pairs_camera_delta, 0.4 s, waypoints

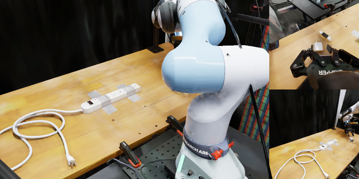R 239 -70 1316, 8 97 -23, -100 8 -3, 63. Camera 726, 0 -83 -56

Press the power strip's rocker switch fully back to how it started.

position x=-58 y=-16 z=-50 rotation rx=+9.4 ry=-6.6 rz=+0.1 grip=-45
